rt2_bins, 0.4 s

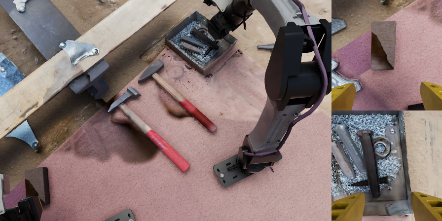R 395 -342 95, 26 11 -96, 30 -95 -3, 50. L 152 350 149, 36 -7 -93, -18 -98 0, 68. Camera 49 13 801, 24 -12 -96, -43 -90 0

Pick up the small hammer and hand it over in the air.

0 83 73 127 121 169 54 120 128 128 128 128 128 128 68
